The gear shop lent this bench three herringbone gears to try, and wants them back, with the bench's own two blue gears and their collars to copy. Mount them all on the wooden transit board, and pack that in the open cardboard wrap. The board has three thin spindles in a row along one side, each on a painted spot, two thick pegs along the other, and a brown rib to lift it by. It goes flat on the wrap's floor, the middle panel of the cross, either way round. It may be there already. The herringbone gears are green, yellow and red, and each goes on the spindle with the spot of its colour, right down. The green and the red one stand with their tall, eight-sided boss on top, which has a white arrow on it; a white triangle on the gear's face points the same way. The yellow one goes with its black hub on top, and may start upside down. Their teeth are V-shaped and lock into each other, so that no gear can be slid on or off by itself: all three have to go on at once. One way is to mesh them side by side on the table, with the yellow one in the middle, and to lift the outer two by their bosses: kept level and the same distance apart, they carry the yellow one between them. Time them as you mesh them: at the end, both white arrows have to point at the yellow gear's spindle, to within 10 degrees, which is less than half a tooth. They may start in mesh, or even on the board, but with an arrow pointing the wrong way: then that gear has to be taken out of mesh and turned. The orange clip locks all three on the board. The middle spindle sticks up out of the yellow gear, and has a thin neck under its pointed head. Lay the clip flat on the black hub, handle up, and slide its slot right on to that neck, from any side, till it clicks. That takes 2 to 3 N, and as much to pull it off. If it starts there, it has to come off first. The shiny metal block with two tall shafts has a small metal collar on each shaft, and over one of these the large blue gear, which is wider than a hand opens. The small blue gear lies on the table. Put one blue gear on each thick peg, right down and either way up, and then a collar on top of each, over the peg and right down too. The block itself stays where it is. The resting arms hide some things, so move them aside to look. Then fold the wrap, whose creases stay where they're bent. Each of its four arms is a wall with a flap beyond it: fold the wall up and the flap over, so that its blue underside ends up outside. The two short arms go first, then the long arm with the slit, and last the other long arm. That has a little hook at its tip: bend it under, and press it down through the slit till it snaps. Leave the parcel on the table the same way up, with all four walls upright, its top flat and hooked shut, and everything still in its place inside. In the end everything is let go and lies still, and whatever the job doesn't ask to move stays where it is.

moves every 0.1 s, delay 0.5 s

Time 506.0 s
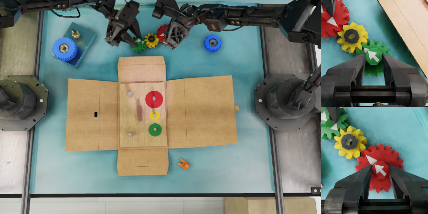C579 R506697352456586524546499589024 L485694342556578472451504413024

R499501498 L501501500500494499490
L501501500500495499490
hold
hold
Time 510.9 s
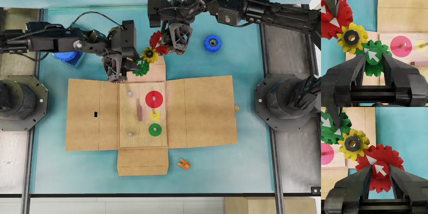C579 R500669328450587498498502600024 L489666310561579503504501400023

R494502463498484500490 L513495480505488499490
R494501463498483500490 L515493480505487498490
R493499464498484500490 L515494480505486498490
R492498464498484501490 L515493480504486498490
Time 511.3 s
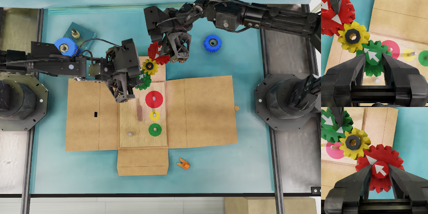C579 R499669319451586489480502598024 L490667300559579516524502403023

R491498463498483501490 L515494481504486499490
R491497463498484501490 L515494481503485499490
R491497463497484501490 L515494481503485498490
R492497462497484501490 L514494481503485498490
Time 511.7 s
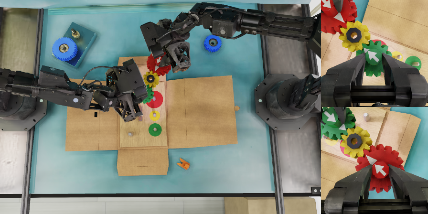C579 R499669309455587480463502593024 L492667289555579528540504408023

R492499461497484501490 L514495481503485498490
R492499461498484501490 L514496482503484498490
R493504465498486501490 L513501488503486499490
R495510470498489501490 L512506492503489499490
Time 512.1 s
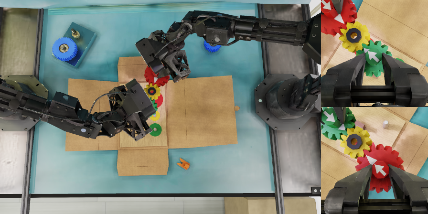C579 R498670301459587473448502586024 L494667280550578536553505416023

R497513478497493501490 L509510501502492499490
R498515483497496500490 L508511506502495498490
R501517487497497499490 L507511509502497498490
R503519489 L507512510
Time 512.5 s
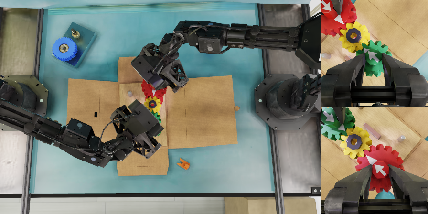C579 R496670290465587465432502574024 L497668268543578546569506427023

R503519490498498499490 L505514509
R503516492 L503512509
R503514493 L503510508501499500490
R503508494499500500490 L503505507
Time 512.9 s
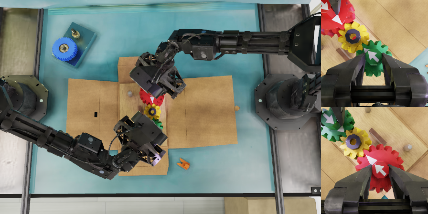C579 R494675286467586462427502569024 L498673264539577550574506433023

R504505497 L502502506
R504502499 L502499505501499499490
R504501501500500500490 L502498505
R503499502 L502497503500500499490
